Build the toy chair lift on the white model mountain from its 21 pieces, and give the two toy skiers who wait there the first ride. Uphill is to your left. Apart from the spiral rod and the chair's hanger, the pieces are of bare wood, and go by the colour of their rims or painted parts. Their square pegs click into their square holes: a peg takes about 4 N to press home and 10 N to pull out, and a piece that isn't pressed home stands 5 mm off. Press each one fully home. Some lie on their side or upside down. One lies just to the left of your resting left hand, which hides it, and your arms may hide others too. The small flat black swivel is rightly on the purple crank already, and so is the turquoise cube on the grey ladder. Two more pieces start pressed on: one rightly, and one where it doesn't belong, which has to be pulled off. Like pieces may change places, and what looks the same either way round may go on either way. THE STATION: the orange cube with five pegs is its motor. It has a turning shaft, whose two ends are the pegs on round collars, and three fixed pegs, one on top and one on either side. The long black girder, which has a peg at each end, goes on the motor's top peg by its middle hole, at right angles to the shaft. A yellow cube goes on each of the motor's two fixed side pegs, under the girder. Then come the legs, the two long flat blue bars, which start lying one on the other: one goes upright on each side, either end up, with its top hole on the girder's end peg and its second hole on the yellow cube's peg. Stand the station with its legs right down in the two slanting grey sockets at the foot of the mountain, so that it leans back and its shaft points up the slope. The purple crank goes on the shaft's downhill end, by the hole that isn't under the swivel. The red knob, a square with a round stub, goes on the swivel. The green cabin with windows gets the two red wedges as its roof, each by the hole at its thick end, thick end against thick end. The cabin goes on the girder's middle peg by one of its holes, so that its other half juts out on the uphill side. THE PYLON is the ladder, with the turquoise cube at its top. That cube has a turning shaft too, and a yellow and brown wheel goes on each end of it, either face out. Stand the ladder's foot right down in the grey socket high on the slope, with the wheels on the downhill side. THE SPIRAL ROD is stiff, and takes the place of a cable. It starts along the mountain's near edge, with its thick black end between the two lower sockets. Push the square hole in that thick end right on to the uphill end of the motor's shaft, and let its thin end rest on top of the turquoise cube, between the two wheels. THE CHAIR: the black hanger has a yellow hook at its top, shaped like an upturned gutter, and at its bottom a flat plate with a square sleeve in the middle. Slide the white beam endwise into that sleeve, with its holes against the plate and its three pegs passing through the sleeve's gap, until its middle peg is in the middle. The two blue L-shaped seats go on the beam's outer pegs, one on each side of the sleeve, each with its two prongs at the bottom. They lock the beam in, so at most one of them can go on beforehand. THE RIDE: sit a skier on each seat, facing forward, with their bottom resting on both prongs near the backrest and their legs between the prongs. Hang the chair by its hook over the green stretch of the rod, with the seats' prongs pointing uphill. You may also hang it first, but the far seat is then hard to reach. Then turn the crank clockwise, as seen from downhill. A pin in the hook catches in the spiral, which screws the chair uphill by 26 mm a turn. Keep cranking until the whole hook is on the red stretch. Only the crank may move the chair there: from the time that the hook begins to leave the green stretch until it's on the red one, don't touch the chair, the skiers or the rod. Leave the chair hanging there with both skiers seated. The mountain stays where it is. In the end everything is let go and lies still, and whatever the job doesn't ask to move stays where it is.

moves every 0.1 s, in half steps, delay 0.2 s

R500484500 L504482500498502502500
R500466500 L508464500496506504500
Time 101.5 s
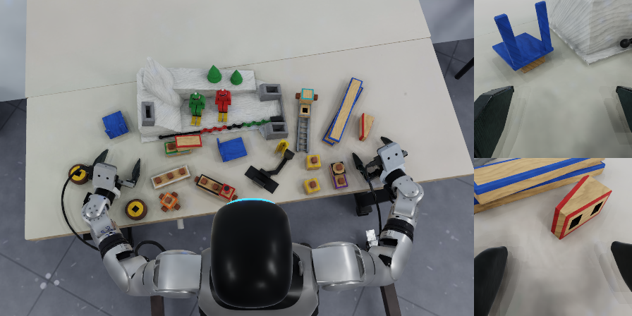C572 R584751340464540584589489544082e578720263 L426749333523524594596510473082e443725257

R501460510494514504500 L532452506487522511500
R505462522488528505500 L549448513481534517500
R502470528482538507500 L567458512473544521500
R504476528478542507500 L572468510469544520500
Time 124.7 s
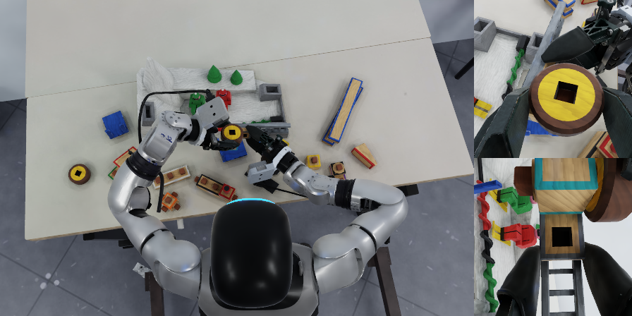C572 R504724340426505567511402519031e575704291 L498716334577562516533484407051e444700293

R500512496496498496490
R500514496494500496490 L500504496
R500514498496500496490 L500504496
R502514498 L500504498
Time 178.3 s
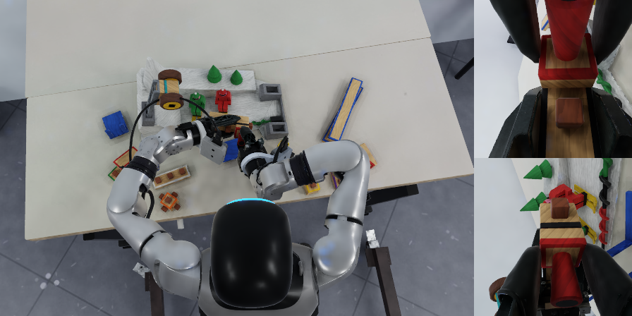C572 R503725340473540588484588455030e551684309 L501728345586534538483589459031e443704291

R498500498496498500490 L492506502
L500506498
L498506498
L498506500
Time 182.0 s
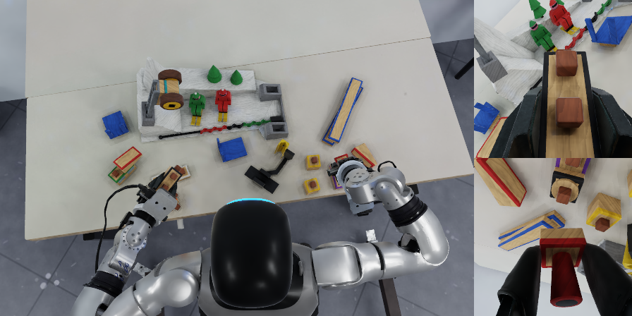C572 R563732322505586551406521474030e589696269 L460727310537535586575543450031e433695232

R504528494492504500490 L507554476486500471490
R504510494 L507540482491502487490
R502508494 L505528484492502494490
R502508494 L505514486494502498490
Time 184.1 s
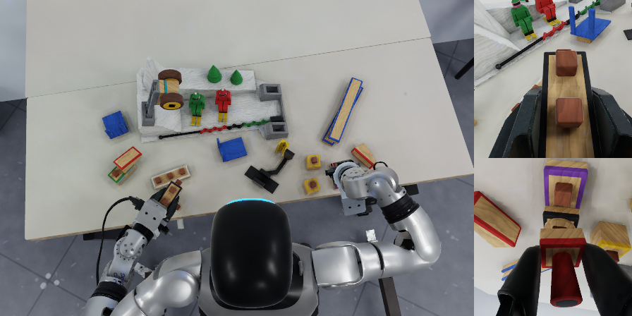C572 R564742321507590543403516482030e588701270 L461735305545534583583518447031e436699229

R500506500
R500506502
R500504504
R500506506
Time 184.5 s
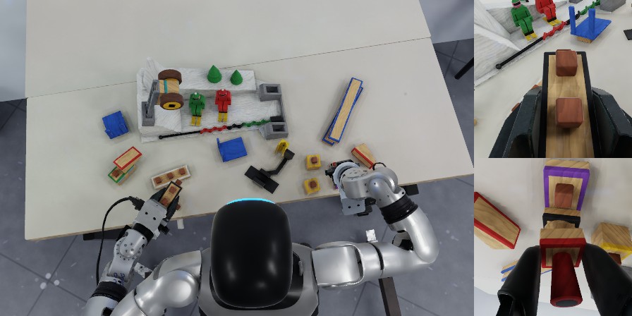C572 R564743321507590544403516483030e587702270 L461735305545534583583518447031e436699229

R502508504
R502508504
R504510502
R506510502
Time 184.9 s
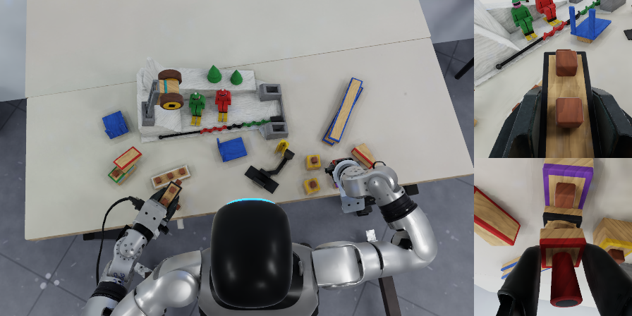C572 R564742323507589545403516483030e587702270 L461735305545534583583518447031e436699229

R508510500
R508510496484500505490
R506512492473500513490
R505514486463502518490
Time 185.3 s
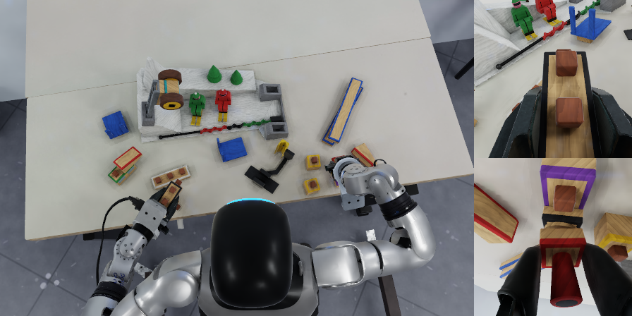C572 R564742325505589545403514482030e587702272 L461735305545534583583518447031e436699229

R497514482461500522490e501464528
R497520478469500516490e501470516
R495524474477500509490
R495528476484496503490
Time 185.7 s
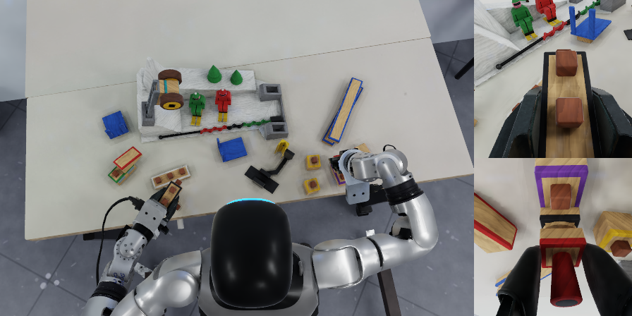C572 R565742325497595531402503482030e586698276 L461735305545534583583518447031e436699229

R493524482488490503490
R493518486490490503490
R495514486492494504490e502488500
R493514486492504504490e504482498
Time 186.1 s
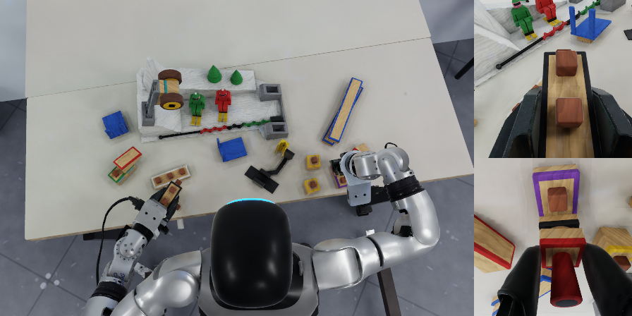C572 R565745323495597524402500480030e587696277 L461735305545534583583518447031e436699229

R493514488494512502490
R493514488494510502490
R493512488494504504490
R494506492498496504490
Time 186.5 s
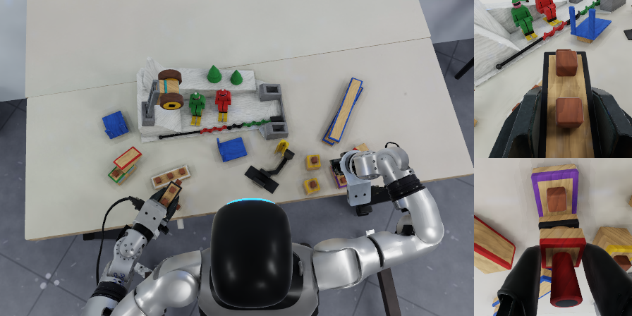C572 R565745323495597524401499483030e587694277 L461735305545534583583518447031e436699229

R494500494500494502490
R494498498502494500490
R494494500502496500490
R496494500
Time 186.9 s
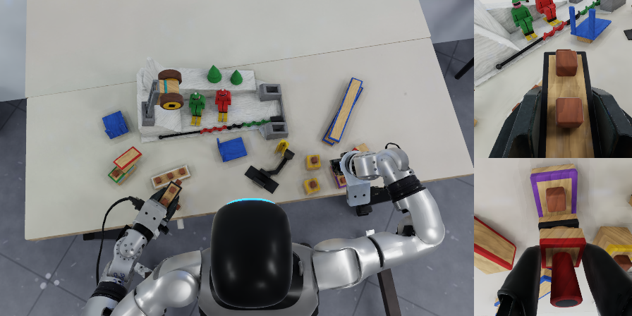C572 R565745323495597525401499483031e587694277 L461735305545534583583518447031e436699229

R496494500e502490498
R496496500
R496498500
R492498502
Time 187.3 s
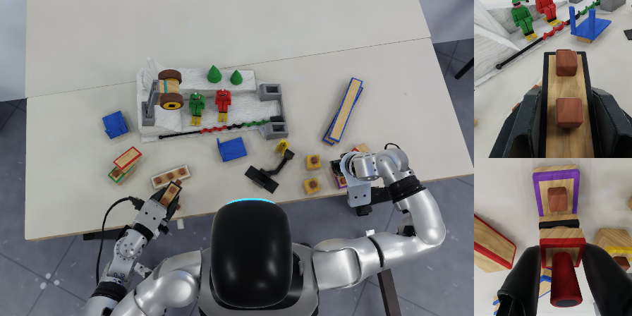C572 R565745322496597524402501482031e587693276 L461735305545534583583518447031e436699229

R496498502
R496498502
R496498502
R498498502
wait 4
L500510502500504500490
L502520502500506502490
L500524500
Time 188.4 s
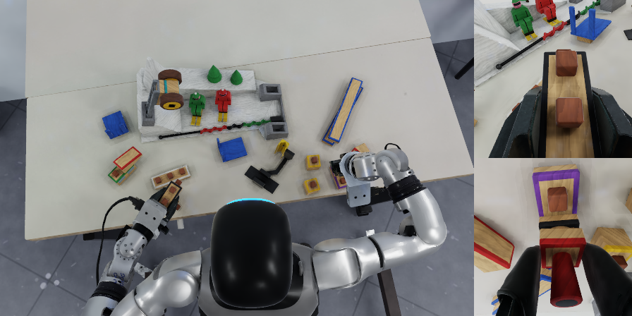C572 R565745322495597525402500481031e587693276 L461735305545533583583518447031e436699229

L500522498
L498514498
L500512498
L498510500
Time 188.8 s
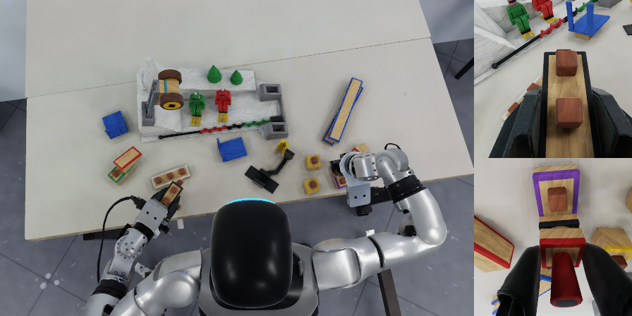C572 R565745322495597525402500481031e587693276 L461738305547533582582519445031e436701230

L498508504
L498506506
L498508506
L498508508
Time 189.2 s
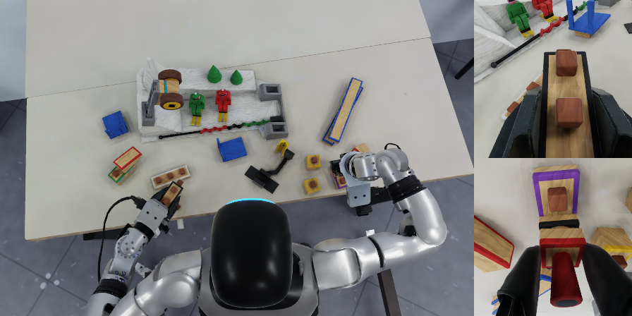C572 R565745322495597525402500481031e587693276 L461739306547533582582519446031e436702230

L496508508
L498508508
L498508508
L498510504482500497490
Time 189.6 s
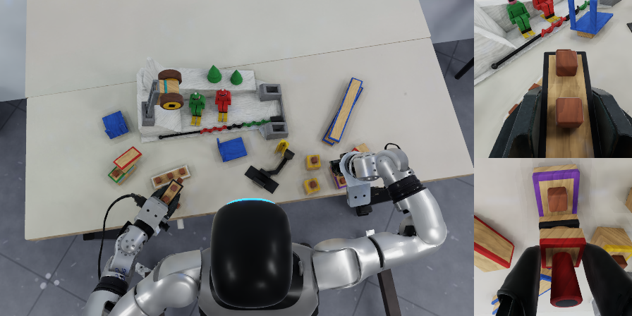C572 R565745322495597525402500481031e587693276 L461739307547533582581520445031e435703232

L496514502468498494490
L496514500458498492490
L498514498456498492490
L496516492468498494490
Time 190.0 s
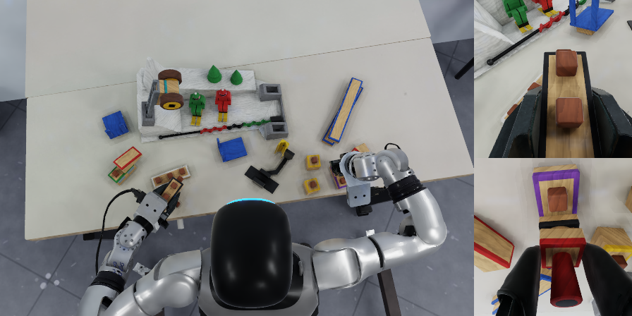C572 R565745322495597525402500481031e587693276 L461740308548540578581513443031e434701234

L497518488478498497490
L495522488486492499490
L493526488486490501490
L493526488488492501490
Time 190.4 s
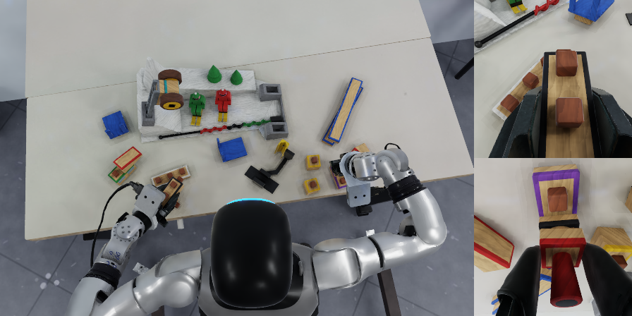C572 R565745322495597525402500481031e587693276 L461741308549549572582503443031e431697237

L493526486486494501490
L495522486488504501490
L497520486490514501490
L497518488492512502490
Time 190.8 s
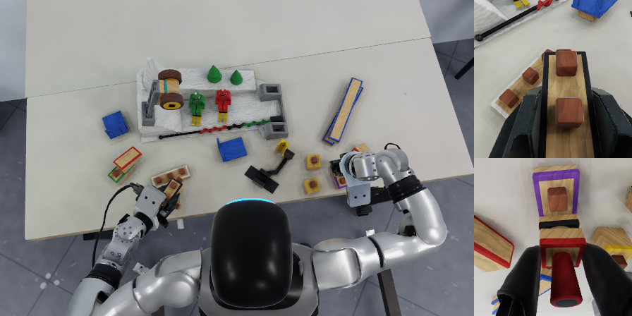C572 R565745322495597525402500481031e587693276 L460742307546550573584501446031e431697237

L497518490492504502490
L498510494494498502490
L500502498498496500490
L502496500
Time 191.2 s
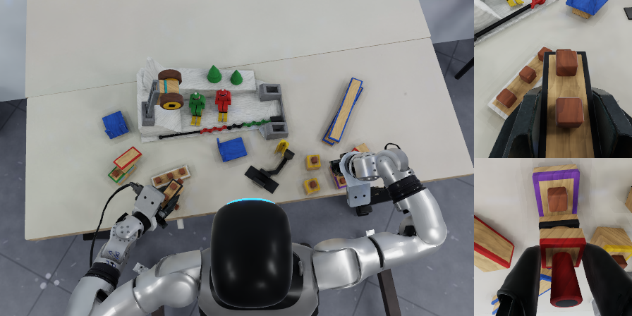C572 R565745322495597525402500481031e587693276 L460742307550550570581501442031e431697237

L502492502502498500490
L502494502
L500494502
L500496502
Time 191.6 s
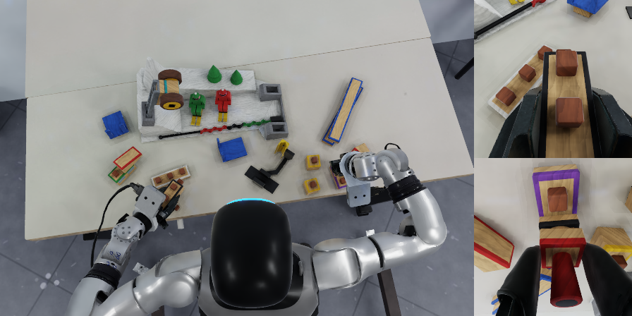C572 R565745322495597525402500481031e587693276 L461742307549551571582501443031e431697237

L500496504
L500496504
L500498504
hold
